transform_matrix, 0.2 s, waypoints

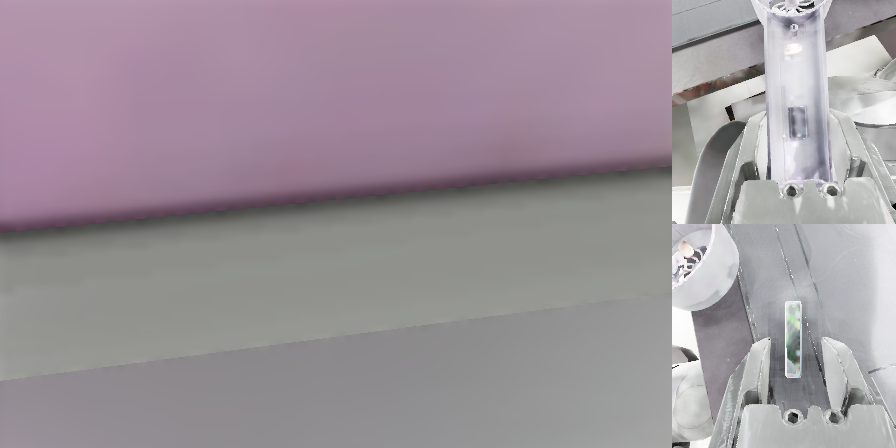R 183 106 34, 23 68 -70, 95 -31 1, 34. L 42 217 27, 78 -30 -55, -36 -93 0, 38. Camera 636 -47 394, -82 19 -54, 23 97 0
right matrix: 0.210 0.950 0.230 0.183 0.669 -0.311 0.675 0.106 0.713 0.012 -0.701 0.034; gripper: 0.034
left matrix: 0.513 -0.365 0.777 0.042 -0.204 -0.931 -0.303 0.217 0.834 -0.003 -0.552 0.027; gripper: 0.038

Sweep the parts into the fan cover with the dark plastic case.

right matrix: 0.210 0.951 0.227 0.181 0.669 -0.309 0.677 0.104 0.713 0.010 -0.701 0.061; gripper: 0.036
left matrix: 0.518 -0.378 0.767 0.066 -0.218 -0.926 -0.309 0.221 0.827 -0.008 -0.562 0.028; gripper: 0.000
